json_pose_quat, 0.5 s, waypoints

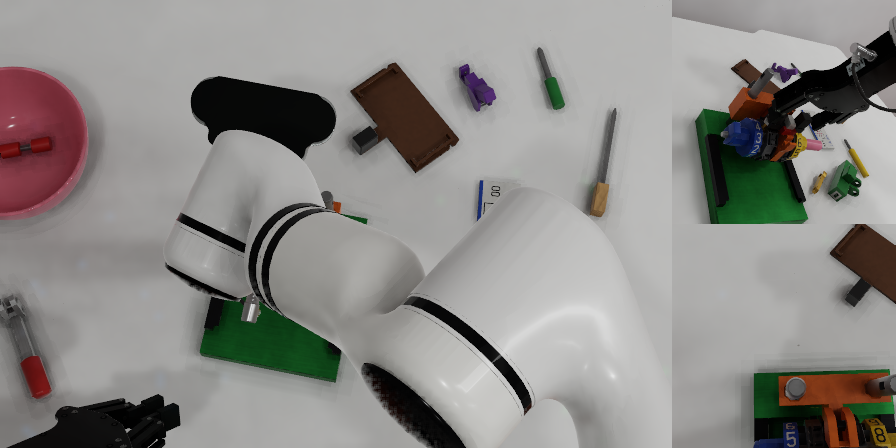R 368 29 119, 23 -7 -97, -28 -96 0, 61. L 233 134 172, 36 -77 -53, -48 -64 60, 15. Camera 102 9 1035, 30 -3 -95, -9 -100 0
{"right": {"position": [0.368, 0.029, 0.119], "rotation": [0.019, 0.983, -0.142, 0.118], "gripper": 0.061}, "left": {"position": [0.233, 0.134, 0.172], "rotation": [0.396, 0.862, -0.148, 0.280], "gripper": 0.015}}

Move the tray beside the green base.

{"right": {"position": [0.375, -0.026, 0.152], "rotation": [-0.009, 0.985, -0.088, 0.149], "gripper": 0.034}, "left": {"gripper": 0.014}}
